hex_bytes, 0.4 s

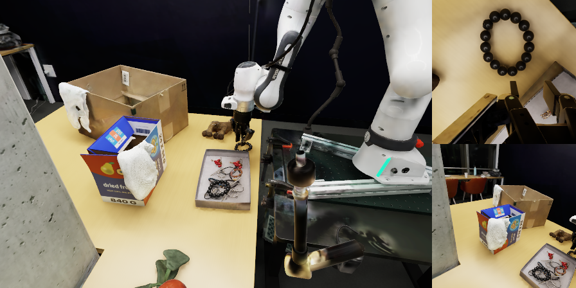R 110 608 898, -1 100 3, 53 3 -85, 35. Camera 683, 0 57 82, 100 0 0

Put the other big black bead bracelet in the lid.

9626568377F480281F9C7
